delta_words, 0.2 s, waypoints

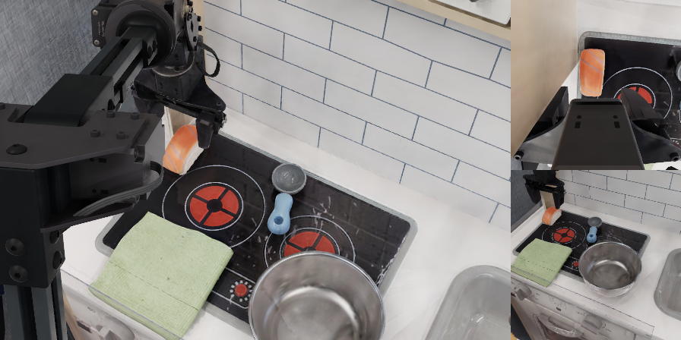R -77 542 469, 0 100 5, 90 3 -43, 56. Camera 616, 0 80 60, 100 0 0

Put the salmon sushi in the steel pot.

R left 3 down 7 away 4 ccw 1 tipright 1
